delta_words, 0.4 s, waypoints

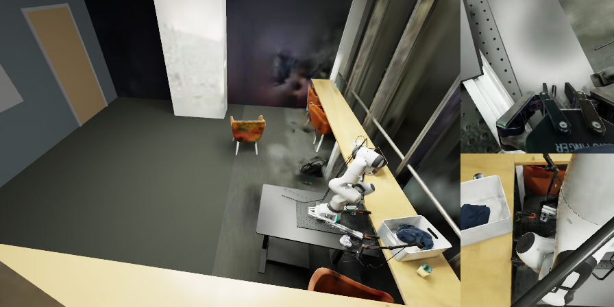R 1111 1709 1371, -38 89 26, 55 0 83, 38. Camera 1734, 0 63 78, 100 0 0

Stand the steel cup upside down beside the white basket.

R right 1 down 19 away 1 tipaway 0 open 1
